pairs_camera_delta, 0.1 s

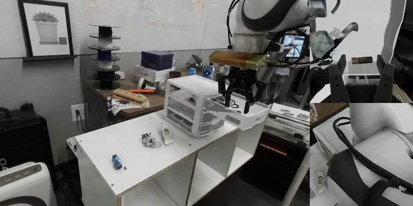R 255 16 594, -3 95 31, 67 25 -70, 59. Camera 393, 7 -91 -40

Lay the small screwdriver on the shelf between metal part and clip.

position x=-8 y=+10 z=-2 rotation rx=+0.3 ry=-0.5 rz=+2.4 grip=-1
